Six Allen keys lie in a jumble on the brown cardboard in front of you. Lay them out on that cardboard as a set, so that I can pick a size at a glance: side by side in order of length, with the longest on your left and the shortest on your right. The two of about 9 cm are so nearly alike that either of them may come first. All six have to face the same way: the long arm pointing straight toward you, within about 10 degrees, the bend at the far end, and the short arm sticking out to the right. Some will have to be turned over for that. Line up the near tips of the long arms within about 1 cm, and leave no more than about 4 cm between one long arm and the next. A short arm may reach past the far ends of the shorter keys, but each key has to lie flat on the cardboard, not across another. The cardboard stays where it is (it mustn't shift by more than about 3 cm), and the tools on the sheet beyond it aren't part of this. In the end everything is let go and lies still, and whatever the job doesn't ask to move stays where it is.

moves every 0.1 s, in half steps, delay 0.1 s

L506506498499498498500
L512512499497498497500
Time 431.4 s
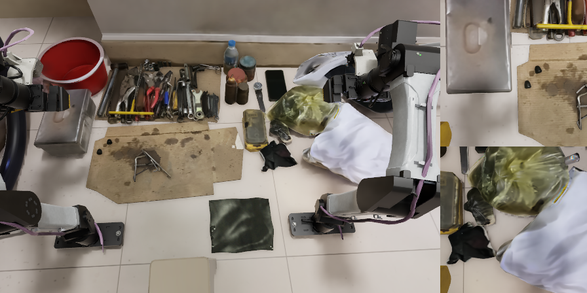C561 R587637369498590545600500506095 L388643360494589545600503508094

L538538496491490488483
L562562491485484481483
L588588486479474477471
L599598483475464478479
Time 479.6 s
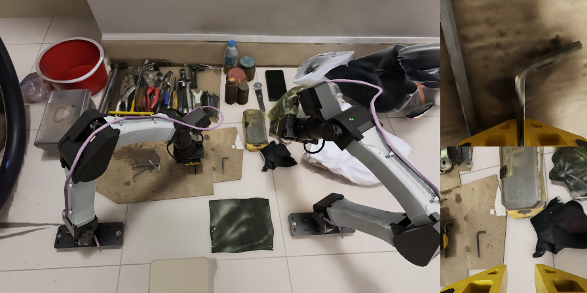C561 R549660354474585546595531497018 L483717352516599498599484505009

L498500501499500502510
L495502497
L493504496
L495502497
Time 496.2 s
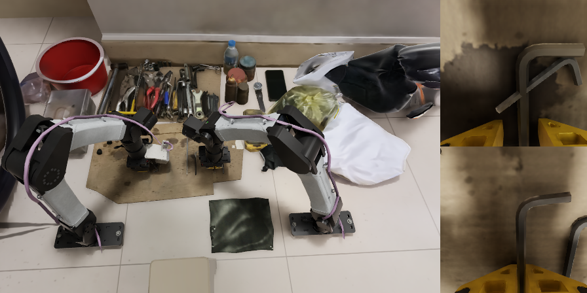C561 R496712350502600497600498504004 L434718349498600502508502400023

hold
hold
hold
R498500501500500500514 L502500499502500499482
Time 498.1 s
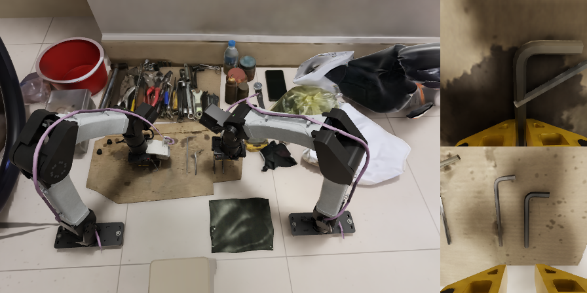C561 R510692351486599509599514502018 L435718352497600499509499400006

R615394520537506523500 L504496522506502498500
R615398520538506519500 L506496521506502498500
R621406517537506515500 L504496522508500498500
R624410514536506509500 L503496518508500498500
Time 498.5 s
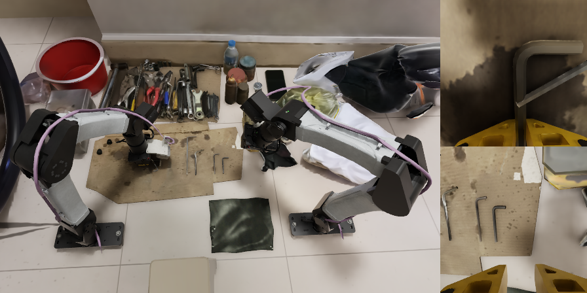C561 R529674353475592529596527499018 L435718353497600500508500400006

R614424508532506504500 L502498514
R601434504529504500500 L503498510
R568462498520500499500 L502498508
R543480497514496498500 L502498506
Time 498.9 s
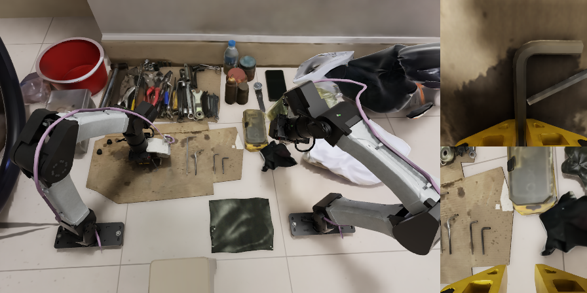C561 R547661355474586545595530498018 L435718355498600502508502400006

R516494498506494498500
R506500498504494501500
hold
R498498499
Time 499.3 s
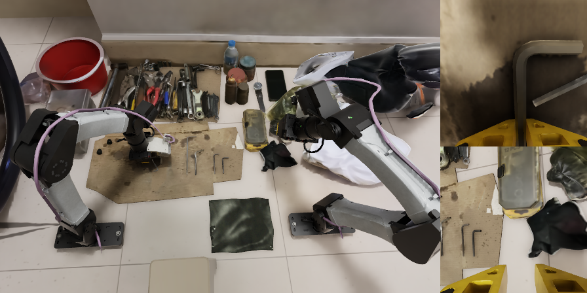C561 R549661355476586545596527500018 L435718355498600503508503400006

R496496499
R496496499
R496494501504500505500
R497494503
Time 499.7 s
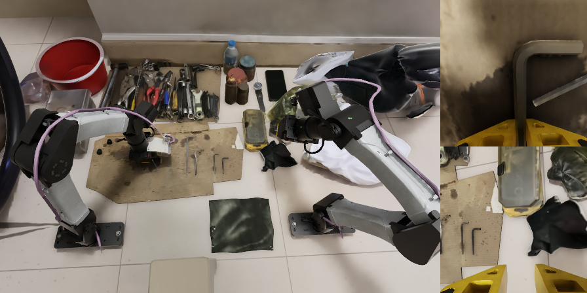C561 R549661354475586545596528501018 L435718355498600503508503400006

R497494505
R497496505
R499498502
hold
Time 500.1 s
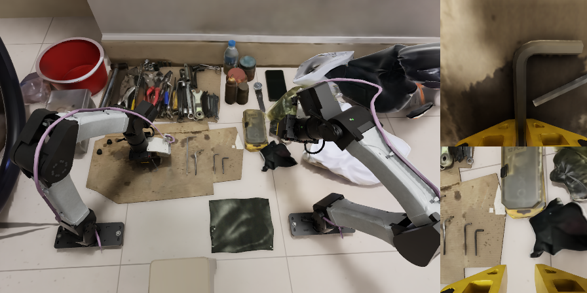C561 R549660354474585546596529501018 L435718355498600503508503400006

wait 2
L500490500501500498500
L503480503505500496500
L508452512514500492500
L514424521525498487500
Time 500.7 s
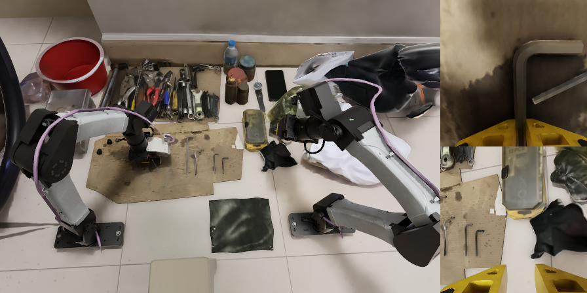C561 R549660354473584547596529501018 L435717355498600503508504400006

L534426518525482485500
L552442509519468485500
L583474494502438485500
L607492481493416483500
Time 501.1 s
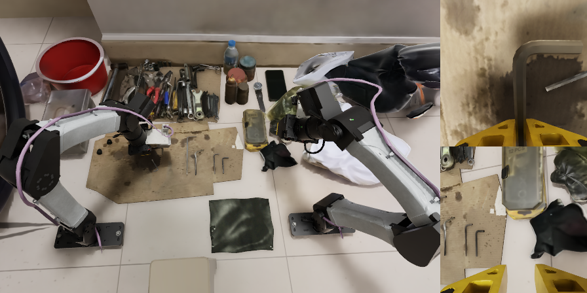C561 R549660354473584547596529501018 L442707358505599515520514403006

L625500478487394483500
L626510476483380482500
L626512474481372482500
L625510472479368485500
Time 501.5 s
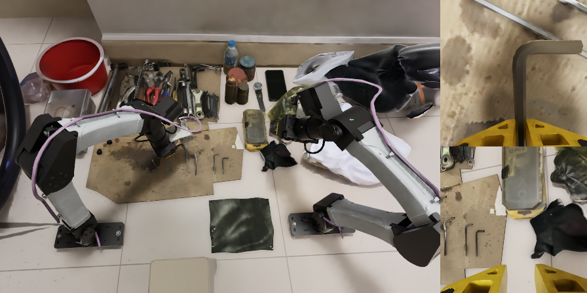C561 R549660354473584547596529501018 L464706355506599512563505423006

L627508472480368487500
L627508472478368487500
L606514471479380491500
L585518471480394495500
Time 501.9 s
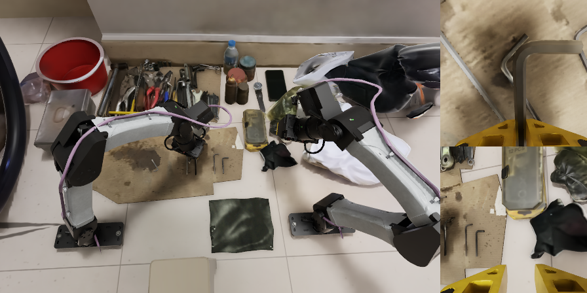C561 R549660354473584547596530501018 L486706353509599507595494470006

L546530473482424503500
L520540476486448508500
L501548479487470512500
L495552483489482511500
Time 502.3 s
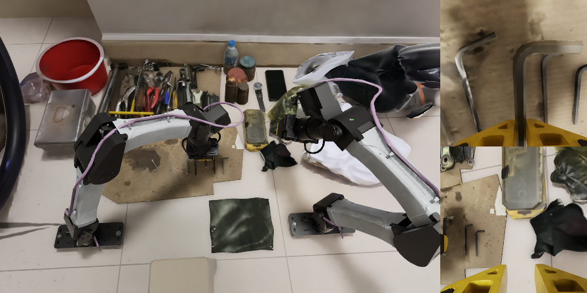C561 R549660354473584547596530501018 L492710351505600503600494501006

L498548484491490511500
L498544484492494510500
L500534485494498508500
L501524487495498505500
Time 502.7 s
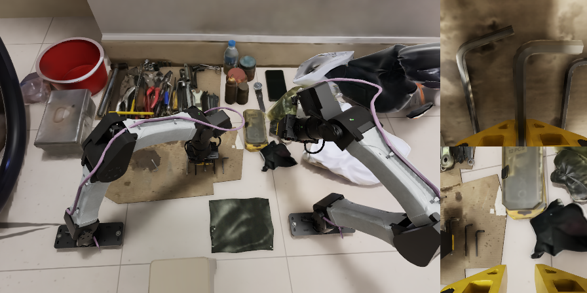C561 R549660354473584547596530501018 L490716350501600499600499505006

L503516489
L503512489
L503512489
L503512489
L503512489
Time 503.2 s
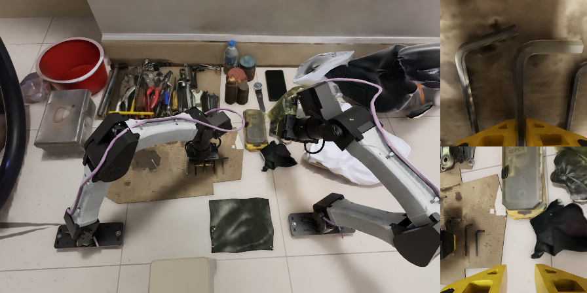C561 R549660354473584547596530501018 L490716350500600499600500506006

L504512491
L502508493
L501504496
hold
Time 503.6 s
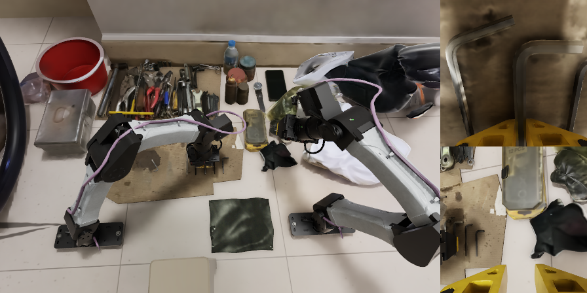C561 R549660354473584547596530501018 L491718349499600498600501506006

hold
hold
L500500500500502500513
L500500500500502500513
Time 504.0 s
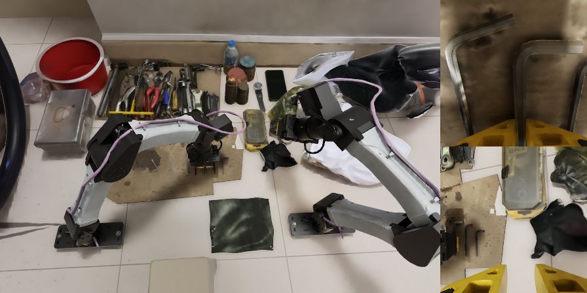C561 R549660354473584547596530501018 L491718349499600498600501506010

L500500500500502500509
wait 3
L502488501501500498500
L503478503503500495500
L506450507509500489500
L509422510514498482500
L481420514514488482500
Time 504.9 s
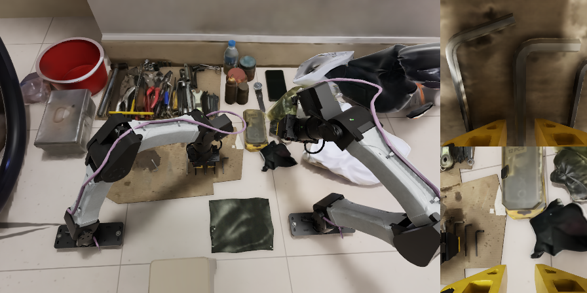C561 R549660354474585546596529501018 L491716349501600499600499506019

L448432514514478482500
L398464513509462489507
L365488520506446492507
L350494526506438492507
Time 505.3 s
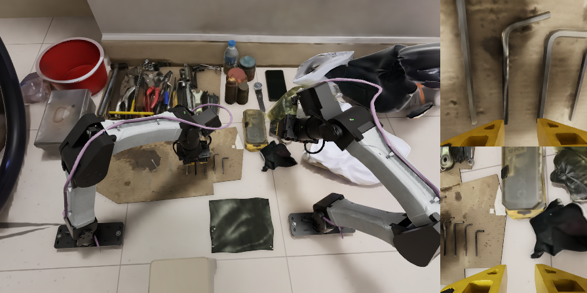C561 R549660354474585546596529501018 L478709349505600502598495519025

L351492530509436489500
L367492530511440489500
L383496526512446491500
L422508517507462496500
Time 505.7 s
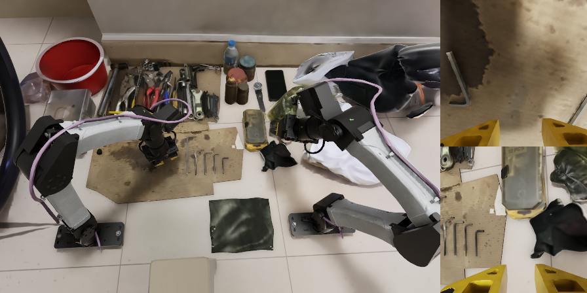C561 R549660354474585546596529501018 L453709352506600504587493549028

L451520509502476499500
L476530504497488505500
L483540498493492506500
L482546495490494509500
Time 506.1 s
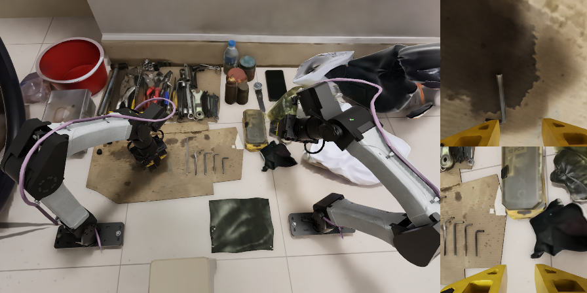C561 R549660354474585546596529501018 L448712352504600502583495555028

L479544493490494509500
L482530496493494506500
L485520498497494505500
L488512501499494502500
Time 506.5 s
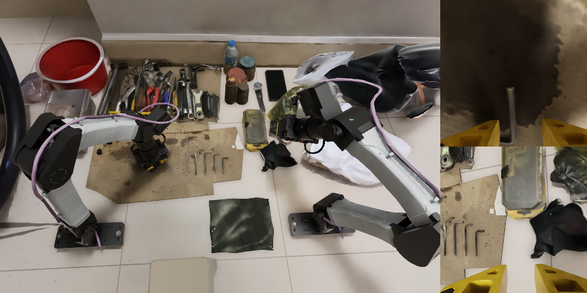C561 R549660354474585546596529501018 L447717351501600497583501556028

L488510501
L488508501
L488508503
L488506501
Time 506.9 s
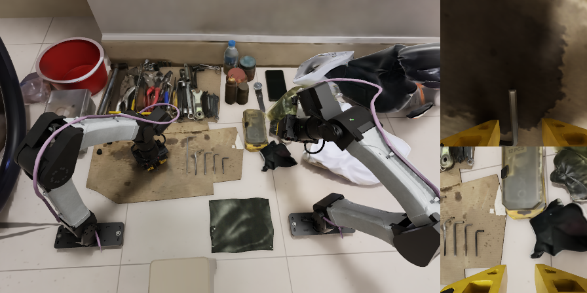C561 R549660354474585546596529501018 L447718351500600497583501556028

L490506501
L490506501
L494506500
L496502501
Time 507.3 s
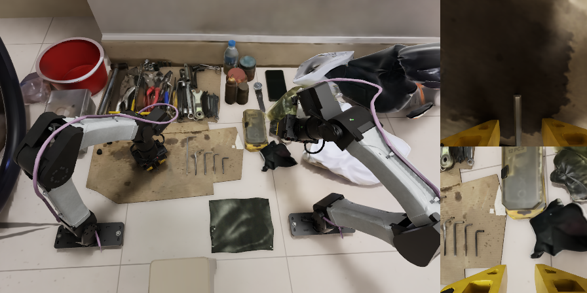C561 R549660354474585546596529501018 L446718351500600497582502558028

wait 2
L498504501
L498506501
L498504499
L498500501
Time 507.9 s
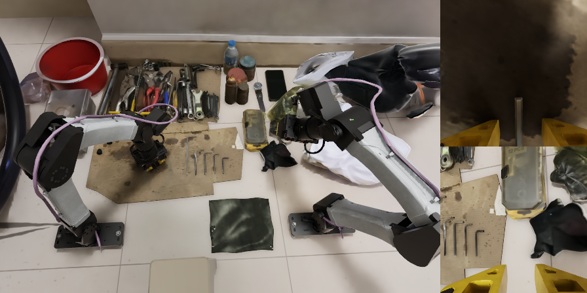C561 R549660354474585546596529501018 L446718351501600497582501558028

L498500499501500502476
L498500499501500502476
L501500502502502499489
hold
